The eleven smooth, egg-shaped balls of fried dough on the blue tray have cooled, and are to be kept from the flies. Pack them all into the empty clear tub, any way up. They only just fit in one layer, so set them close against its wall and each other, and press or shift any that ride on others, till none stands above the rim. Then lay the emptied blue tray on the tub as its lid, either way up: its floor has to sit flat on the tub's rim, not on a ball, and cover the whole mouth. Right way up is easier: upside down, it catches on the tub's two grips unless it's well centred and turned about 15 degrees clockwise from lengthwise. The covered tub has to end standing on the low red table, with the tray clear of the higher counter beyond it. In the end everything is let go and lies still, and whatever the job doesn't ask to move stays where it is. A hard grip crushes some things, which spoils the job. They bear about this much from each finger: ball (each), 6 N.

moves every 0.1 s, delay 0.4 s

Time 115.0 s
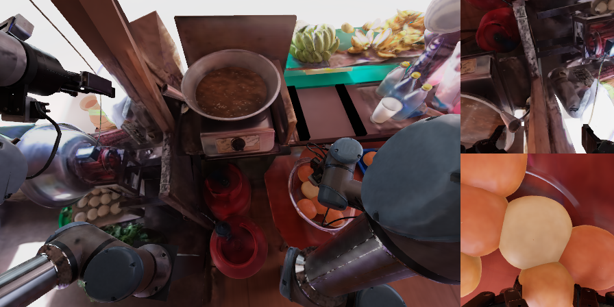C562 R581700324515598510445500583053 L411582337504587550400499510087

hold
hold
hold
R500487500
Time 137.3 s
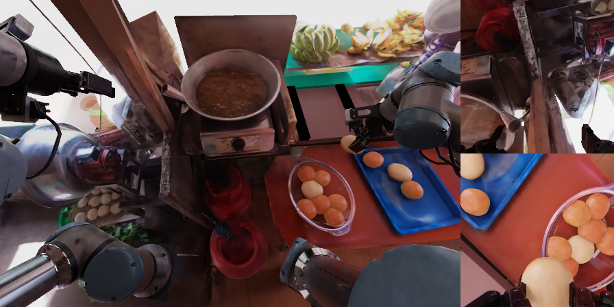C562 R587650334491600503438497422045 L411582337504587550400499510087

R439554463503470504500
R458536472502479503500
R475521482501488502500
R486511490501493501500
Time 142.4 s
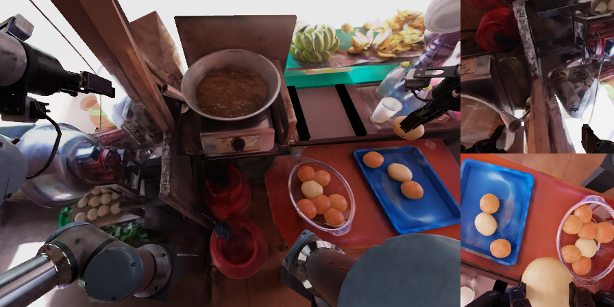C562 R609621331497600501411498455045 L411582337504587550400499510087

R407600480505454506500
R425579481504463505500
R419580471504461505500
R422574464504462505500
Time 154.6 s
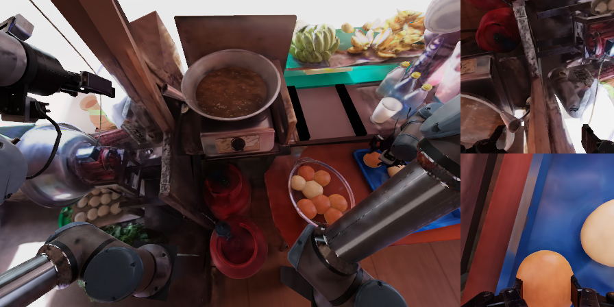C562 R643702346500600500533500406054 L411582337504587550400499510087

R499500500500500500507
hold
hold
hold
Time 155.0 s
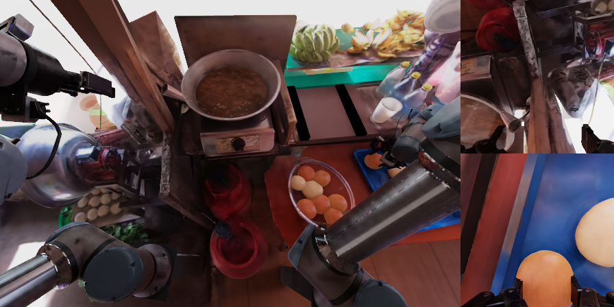C562 R644702345500600500533500406057 L411582337504587550400499510087

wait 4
R500504500
R501508500
R501508500500500500493
R501507500500500500493
R500504499500500500493
R500503499
hold
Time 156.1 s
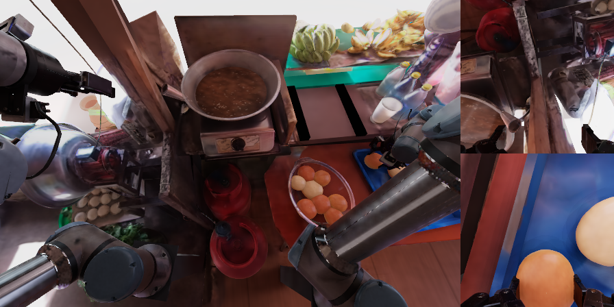C562 R643702345500600500533500406061 L411582337504587550400499510087

hold
hold
hold
hold
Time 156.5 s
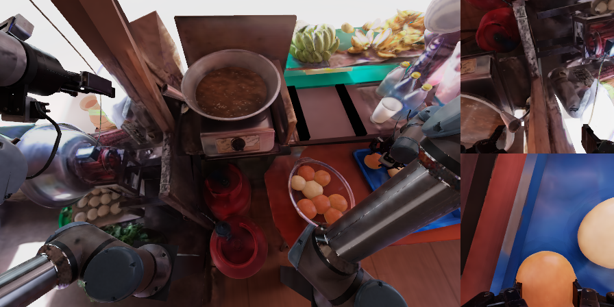C562 R644703345500600500533500406054 L411582337504587550400499510087

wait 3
R500489500
R500479501
R501464501
R501453501
R489439497500507503500
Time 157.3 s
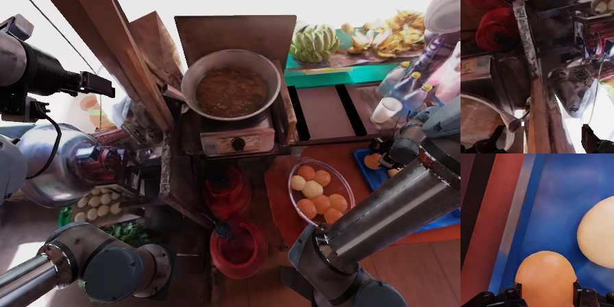C562 R643704345500600500533500406054 L411582337504587550400499510087

R477430491500515506500
R460429484499521509500
R446432478499526512500
R454450482499521510500
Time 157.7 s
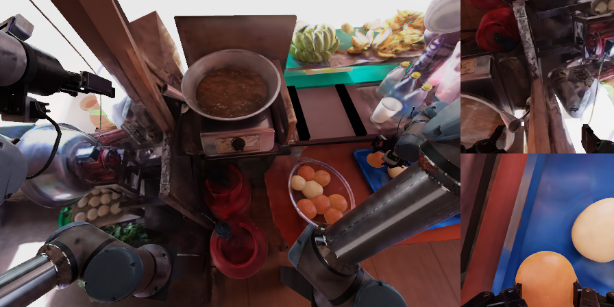C562 R643697344499600499533500406054 L411582337504587550400499510087

R466467486499515507500
R480482492499508504500
R490491496500504502500
R495496499
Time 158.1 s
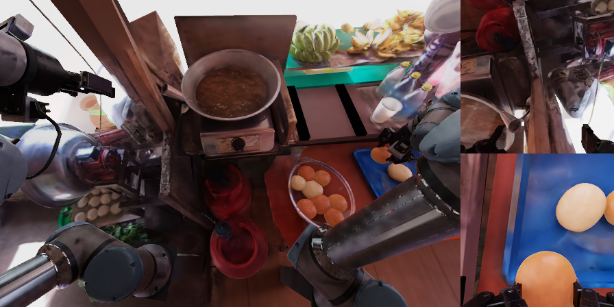C562 R635680341493600499518501402054 L411582337504587550400499510087

R497498500
hold
hold
hold
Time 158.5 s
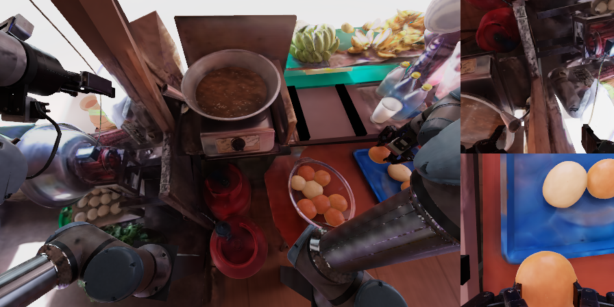C562 R629675338488599499509501400054 L411582337504587550400499510087

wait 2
R489500500
R458500495500501500500
R414500485500503501500
R370502470500505502500
R386502472500505502500
R365507455500506502500
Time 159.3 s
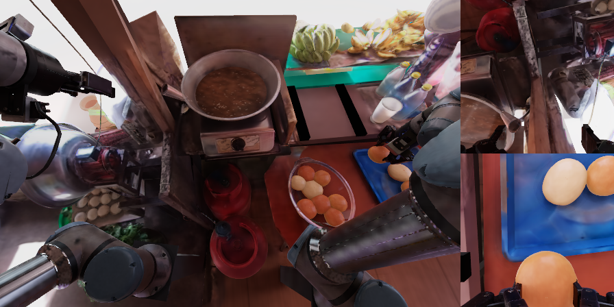C562 R628674338487599500508501400054 L411582337504587550400499510087

R400507462500505502500
R384512445500505502500
R379517432499506503500
R403514442499504502500
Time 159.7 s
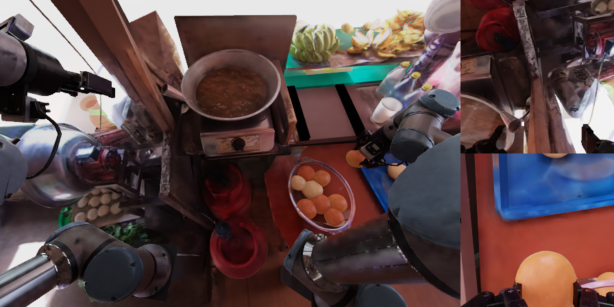C562 R603674333486599500505501400054 L411582337504587550400499510087

R409517438499504503500
R431515448499503502500
R452511462499503502500
R471507475
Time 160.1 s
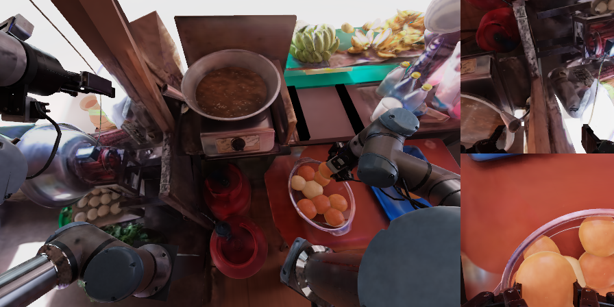C562 R575677321485599501501501400054 L411582337504587550400499510087

R485504487
R493502493
R497501497
R498500499
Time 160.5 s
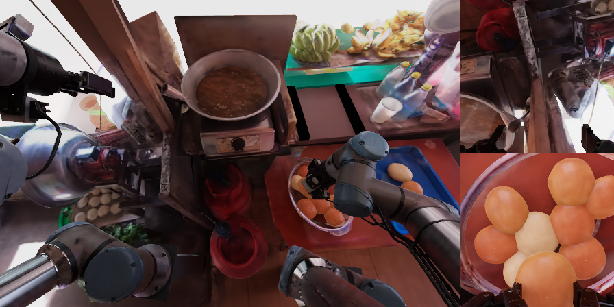C562 R557680308483599500498500400054 L411582337504587550400499510087

hold
hold
hold
hold
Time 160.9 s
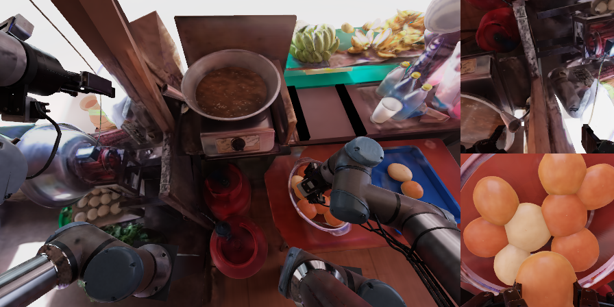C562 R555681306482598500497500400054 L411582337504587550400499510087

hold
R501506500
R501512500
R501518500500499500500
R501522500
R501518500
R501519500
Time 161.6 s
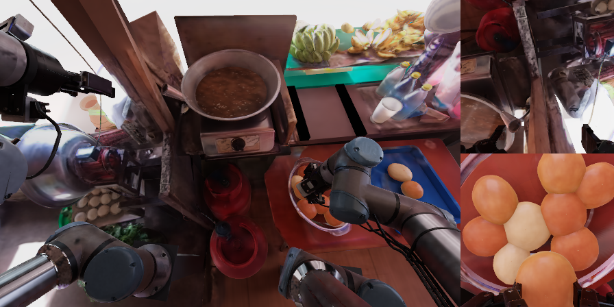C562 R554681306482598500497500400054 L411582337504587550400499510087

R501520499
R501521499
R501518499
R501515499
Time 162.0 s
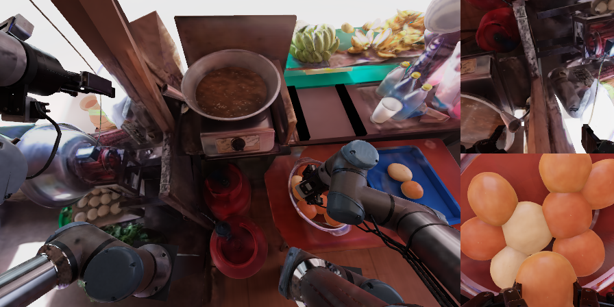C562 R555685306482598500498500400054 L411582337504587550400499510087

R501510499500500499506
R501506499500500499506
R500504499500500499506
R500502499500500500506
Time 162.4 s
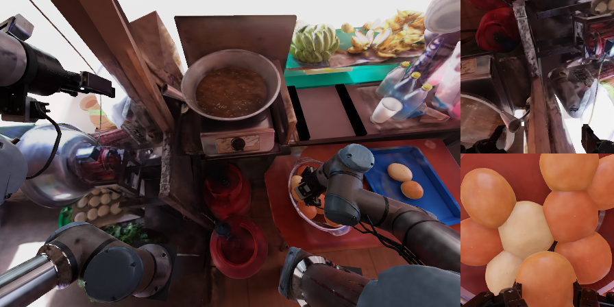C562 R555690306482598500498500400054 L411582337504587550400499510087

hold
hold
hold
hold
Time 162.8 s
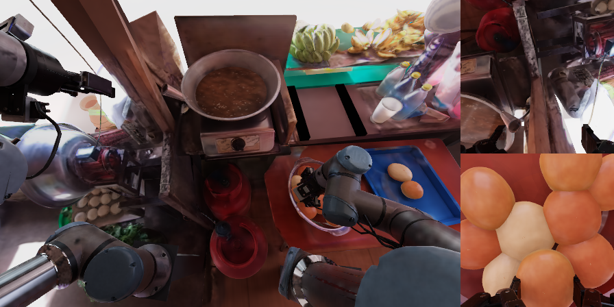C562 R555692306483598500498500400060 L411582337504587550400499510087

hold
hold
hold
R500485501
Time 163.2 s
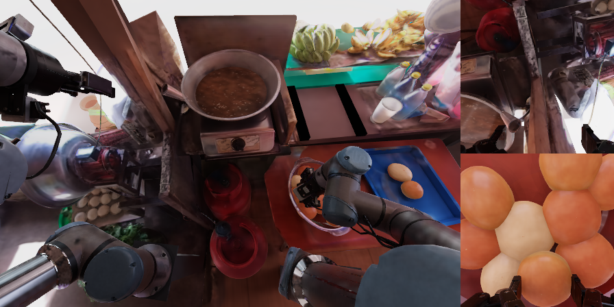C562 R555692306482598500498500400060 L411582337504587550400499510087

R500470501
R513451501500508499505
R526435502499516498505
R544432503498523497505
R559433503497528496505
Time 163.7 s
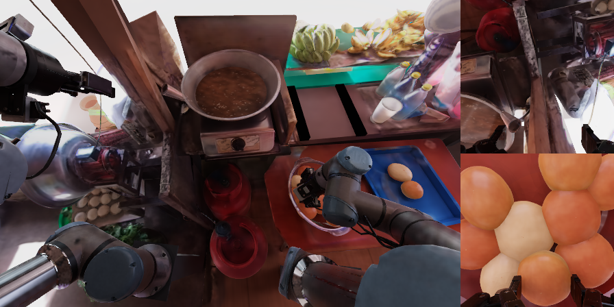C562 R555691306482598500498500400060 L411582337504587550400499510087

R550450502498523497500
R536466501499516497500
R521481500499509498500
R511490500500505499500
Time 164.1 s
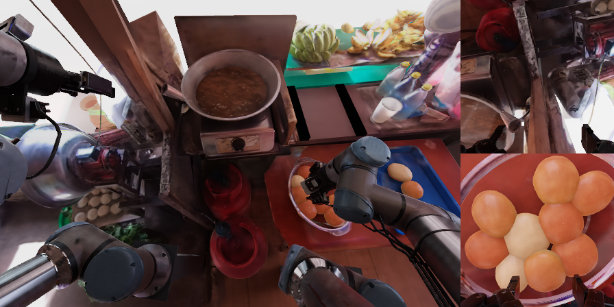C562 R560678306483599501487499401064 L411582337504587550400499510087

R506495500
R503497500
R502498500
hold
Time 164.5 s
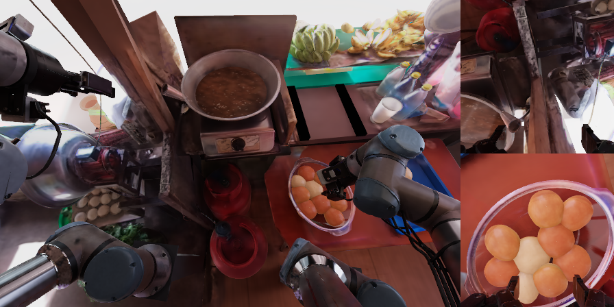C562 R570669307486599502472498404065 L411582337504587550400499510087

hold
hold
hold
hold
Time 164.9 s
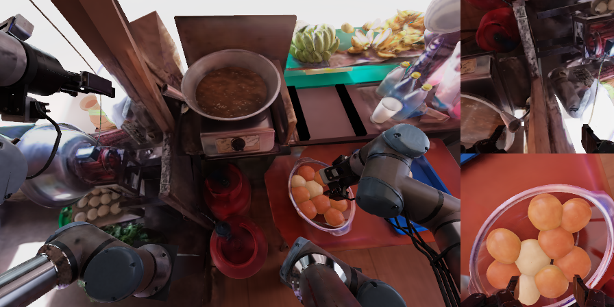C562 R571668307486599503470498405065 L411582337504587550400499510087

R506501504499501500500
R525501513499507499500
R554503525498516498500
R591507536498527496500
R627514541497537495500
R609513533498531496500
R632522528497536495500
R599518517498527497500
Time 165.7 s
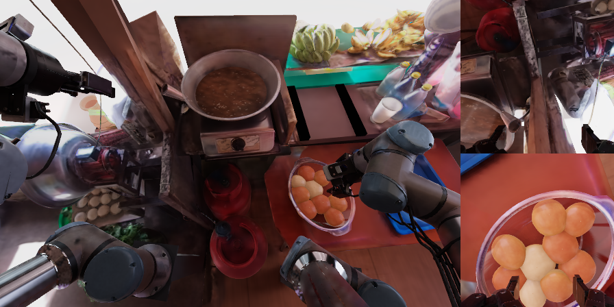C562 R576668310487599502465498406065 L411582337504587550400499510087

R624528510497533496500
R644538500496538496500
R619533496497531496500
R631541486497534496500
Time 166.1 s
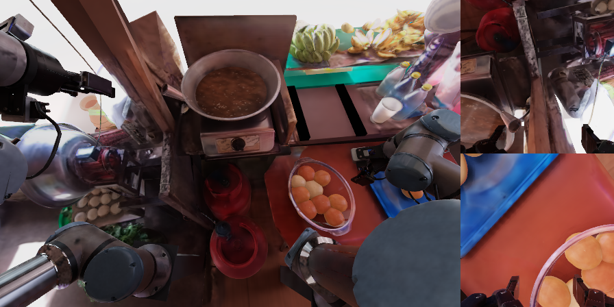C562 R604671319492600503441497420065 L411582337504587550400499510087

R594532486498524497500
R599537478498526497500
R593538473498525497500
R580534474498522498500
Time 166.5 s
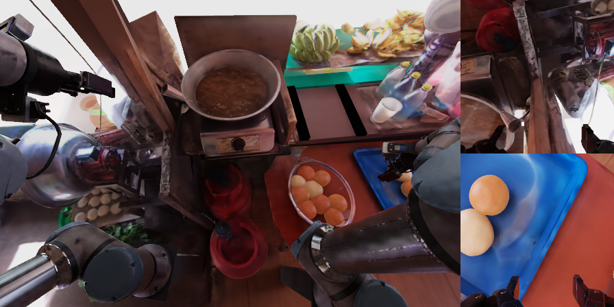C562 R634678321496600502421498439065 L411582337504587550400499510087

R558525480498516498500
R536516487499510499500
R519509493499505499500
R509504496
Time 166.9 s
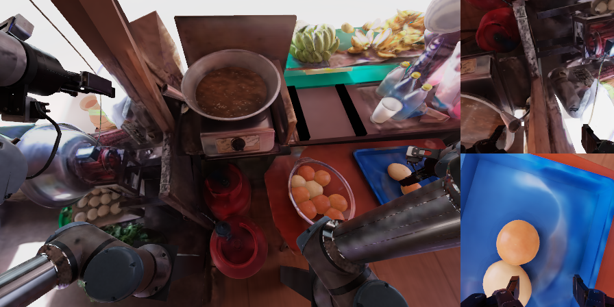C562 R658687316499600501409499458065 L411582337504587550400499510087

R504502498
R502501499
hold
hold
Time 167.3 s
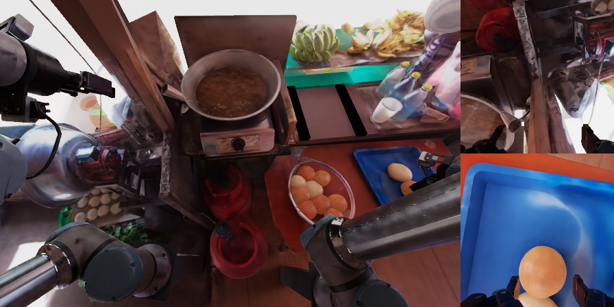C562 R669692313500600500406500467065 L411582337504587550400499510087

hold
hold
R499506500
R499512500500498500500
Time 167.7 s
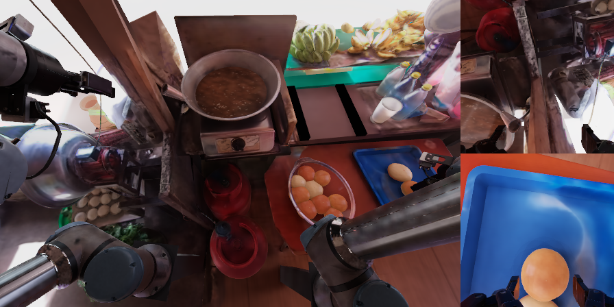C562 R670692312500600500405500468065 L411582337504587550400499510087

R498517500
R497520500500497501500
R497522499
R498523500
R498524500
R498523500
R498517500500499500488
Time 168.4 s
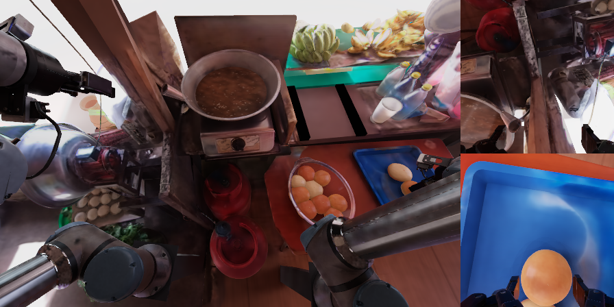C562 R670695312500600500406500467065 L411582337504587550400499510087

R498512500500499500487
R498507500500499500487
R498504500
R498502500
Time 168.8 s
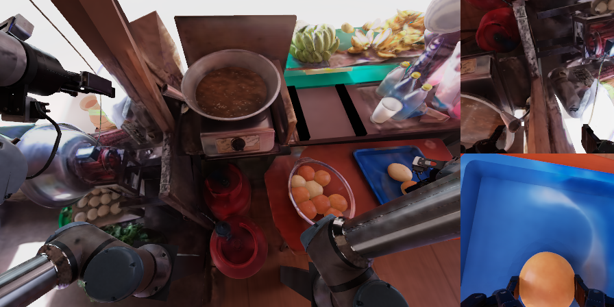C562 R670701312500600500406500466065 L411582337504587550400499510087

R498501499
R498501499
R498501500
hold
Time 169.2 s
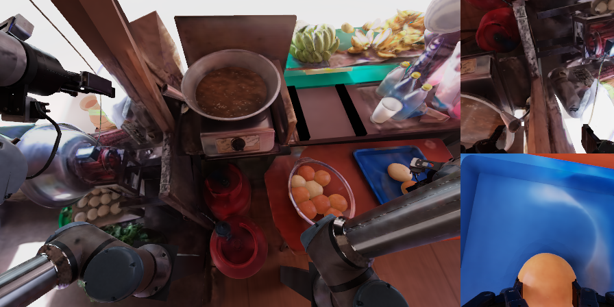C562 R670703312500600500406500465053 L411582337504587550400499510087

hold
hold
hold
R500490500
R500480500
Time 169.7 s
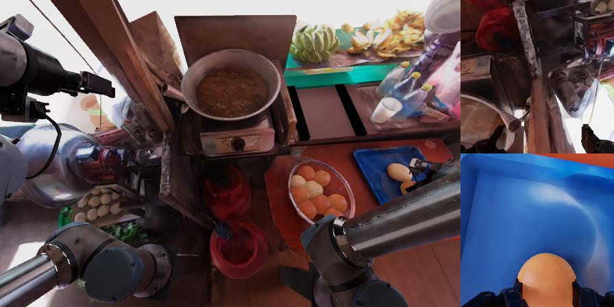C562 R669703312500600500406500465053 L411582337504587550400499510087

R501465500
R502452500
R491438497497508499500
R478428493494515498500
R460428487491522498500
R446431483489526497500
R454449485491521498500
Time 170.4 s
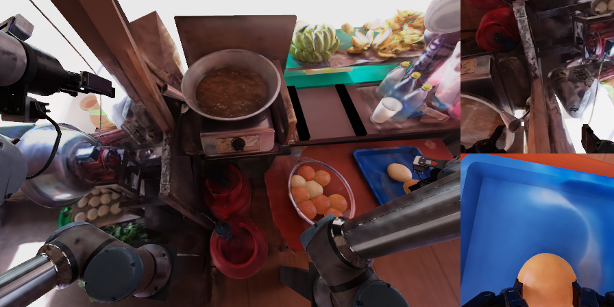C562 R669696312499600499406499465053 L411582337504587550400499510087

R466467488493515498500
R480481493496509499500
R490490496498504499500
R496495498
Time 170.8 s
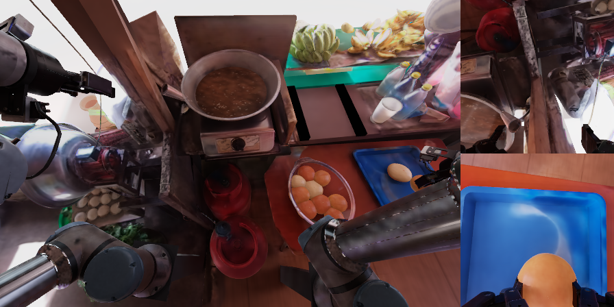C562 R661680310500600493402499480053 L411582337504587550400499510087

R499497499
hold
hold
hold
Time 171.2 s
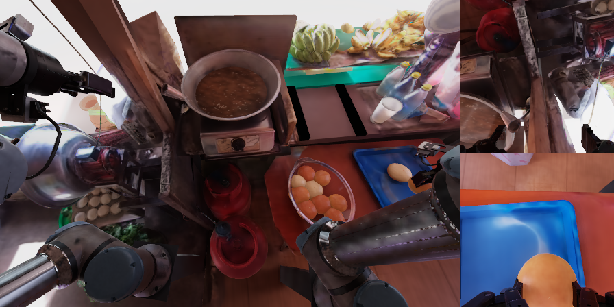C562 R654674307500599488401499489053 L411582337504587550400499510087

hold
hold
R490499501
R461497503500502500500
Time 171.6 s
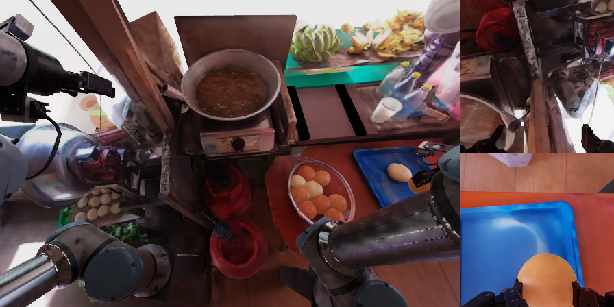C562 R654673307501599488401499490053 L411582337504587550400499510087

R419495501499503500500
R374495495498505501500
R389496493498504501500
R365501480498505501500
R399502481498504500500
R378509466498505500500
R367516450497506500500
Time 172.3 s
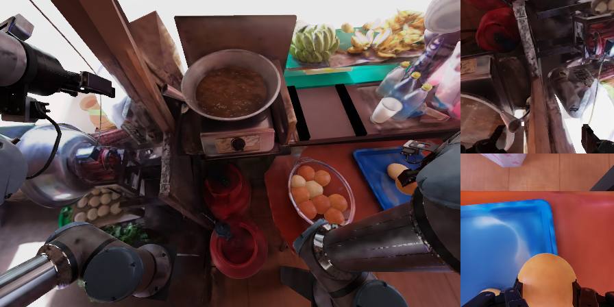C562 R638672307500599487400499492053 L411582337504587550400499510087

R392515456498505500500
R391520445497505499500
R405523443497505499500
R422521449498504499500
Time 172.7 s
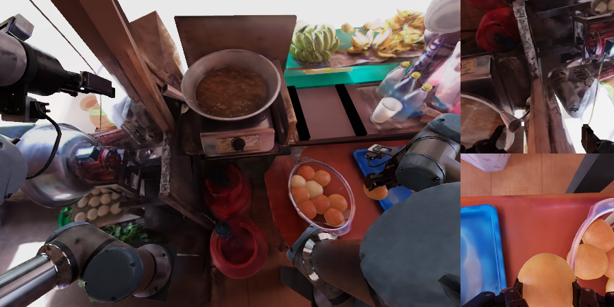C562 R610672302500599486400499496053 L411582337504587550400499510087

R446516462498503499500
R467511476
R483506487
R491503494
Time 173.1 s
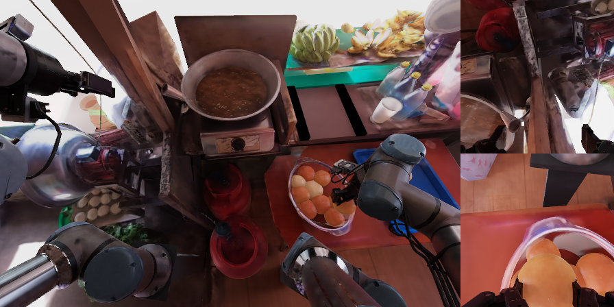C562 R583677290500599484400500500053 L411582337504587550400499510087

R496502497
R498501498
hold
hold
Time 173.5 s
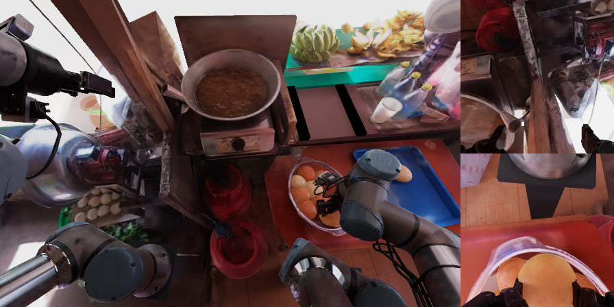C562 R573680283500598483400500502053 L411582337504587550400499510087

hold
hold
hold
R500506501
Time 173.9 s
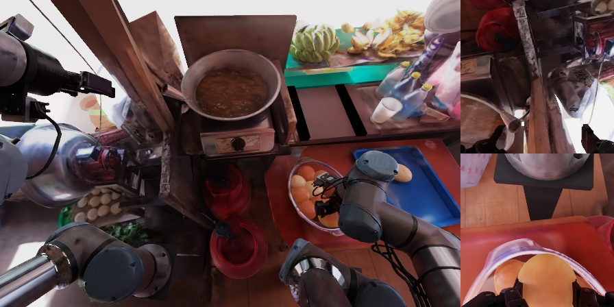C562 R572680282500598482400500502053 L411582337504587550400499510087

R500512501
R500517501
R500521501
R499521500
R499522500
R499522500
R500522500
R500519500
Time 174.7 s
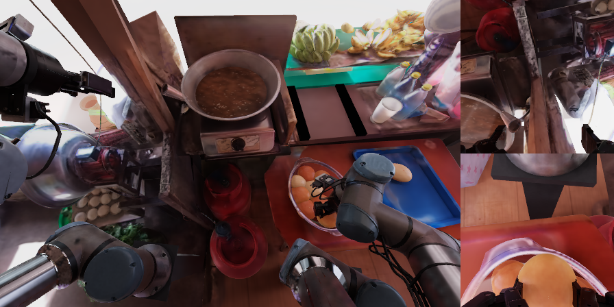C562 R572684282500598482400500502053 L411582337504587550400499510087

R500515501
R500510501501500500506
R500506501501500500506
R500503500501500500506
